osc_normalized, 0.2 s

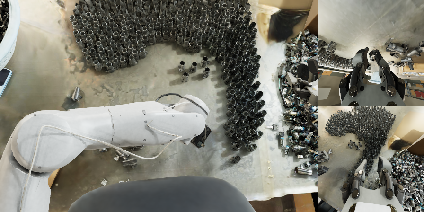R 472 -390 245, 80 34 -50, 40 -92 0, 31. L 414 -40 68, 27 16 -95, -77 63 -11, 19. Camera 181 -8 935, 31 -2 -95, -6 -100 0

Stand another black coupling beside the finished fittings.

[0.000, 0.000, 0.000, 0.000, 0.000, 0.000, 0.48, 0.068, -0.085, 0.018, -0.199, 0.016, 0.102, 1.00]
